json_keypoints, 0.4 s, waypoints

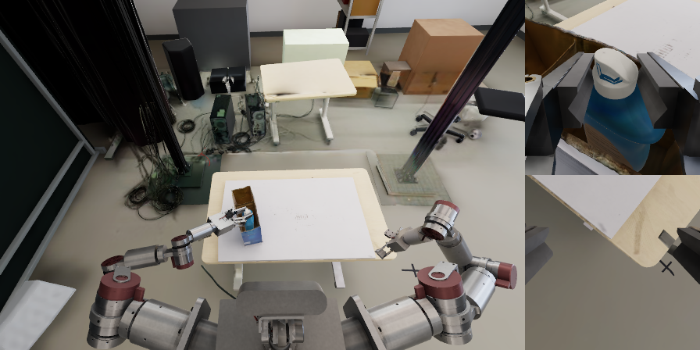R 318 -472 186, 29 0 -96, 61 -77 19, 82. L 484 117 192, 60 -65 -47, -73 -68 0, 31. Camera -115 23 1216, 63 2 -78, -1 -100 -2
{"right": {"points": [283.3, -471.8, 300.6, 287.0, -433.4, 176.1, 349.6, -511.3, 195.6]}, "left": {"points": [412.2, 195.2, 248.0, 465.6, 100.0, 192.0, 502.8, 134.3, 191.9]}}

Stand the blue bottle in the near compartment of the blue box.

{"right": {"points": [283.1, -471.7, 300.6, 286.9, -433.3, 176.1, 349.5, -511.2, 195.6]}, "left": {"points": [411.5, 194.8, 247.0, 455.3, 90.4, 191.2, 512.5, 143.9, 191.1]}}
